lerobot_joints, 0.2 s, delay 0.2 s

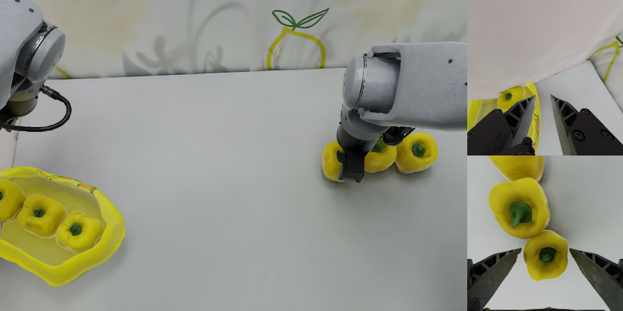R joints 9 -63 -52 -81 -116 -35 -31, 440 -179 56, 0 0 -100, -98 21 0, 81. L joints -1 -40 21 -74 -163 -6 80, 487 402 162, 5 43 -90, 92 -37 -13, 25. Camera 86 51 833, 43 -2 -90, -5 -100 0
{"right_j1.pos": 9.4, "right_j2.pos": -62.7, "right_j3.pos": -51.8, "right_j4.pos": -81.3, "right_j5.pos": -116.0, "right_j6.pos": -35.3, "right_j7.pos": -31.4, "right_grip.pos": 98, "left_j1.pos": -1.4, "left_j2.pos": -40.2, "left_j3.pos": 20.5, "left_j4.pos": -74.5, "left_j5.pos": -162.8, "left_j6.pos": -6.1, "left_j7.pos": 80.4, "left_grip.pos": 30}

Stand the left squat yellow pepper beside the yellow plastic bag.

{"right_j1.pos": 9.8, "right_j2.pos": -62.8, "right_j3.pos": -51.6, "right_j4.pos": -81.6, "right_j5.pos": -115.8, "right_j6.pos": -35.5, "right_j7.pos": -31.9, "right_grip.pos": 52, "left_j1.pos": -1.4, "left_j2.pos": -40.2, "left_j3.pos": 20.5, "left_j4.pos": -74.5, "left_j5.pos": -162.8, "left_j6.pos": -6.1, "left_j7.pos": 80.4, "left_grip.pos": 31}
